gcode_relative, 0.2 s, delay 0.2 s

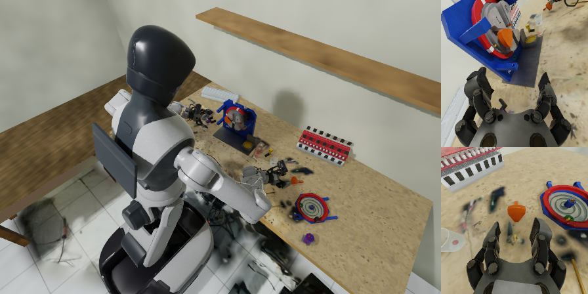R 486 -436 57, 74 -59 -33, -62 -78 0, 66. L 482 184 138, 49 -86 -17, -82 -38 -44, 99. Camera -269 -590 1164, 47 43 -77, 67 -74 0

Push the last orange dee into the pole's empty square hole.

T1 G91 G1 X5.2 Y-3.8 Z-2.9 A0.1 B0.0 C0.0 S66.5
T2 G91 G1 X0.0 Y0.0 Z0.0 A0.0 B0.0 C0.0 S99.7
